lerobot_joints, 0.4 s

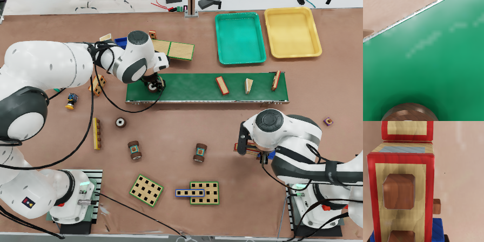R joints 63 -20 -3 -166 -8 130 -11, 140 -299 129, -6 -25 -97, 98 -20 -1, 53. L joints -34 22 -2 -121 1 142 -11, 460 184 87, -1 2 -100, -45 -89 -1, 74. Camera -22 4 1024, 31 4 -95, 1 -100 -4
{"right_j1.pos": 63.2, "right_j2.pos": -20.3, "right_j3.pos": -2.8, "right_j4.pos": -165.7, "right_j5.pos": -7.9, "right_j6.pos": 130.1, "right_j7.pos": -11.2, "right_grip.pos": 59, "left_j1.pos": -34.3, "left_j2.pos": 21.6, "left_j3.pos": -2.3, "left_j4.pos": -121.0, "left_j5.pos": 1.3, "left_j6.pos": 141.7, "left_j7.pos": -10.7, "left_grip.pos": 83}

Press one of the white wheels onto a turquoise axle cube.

{"right_j1.pos": 63.6, "right_j2.pos": -21.7, "right_j3.pos": -0.1, "right_j4.pos": -165.2, "right_j5.pos": -9.4, "right_j6.pos": 130.6, "right_j7.pos": -10.0, "right_grip.pos": 14, "left_j1.pos": -34.1, "left_j2.pos": 21.1, "left_j3.pos": -2.5, "left_j4.pos": -121.6, "left_j5.pos": 0.8, "left_j6.pos": 142.1, "left_j7.pos": -9.9, "left_grip.pos": 34}
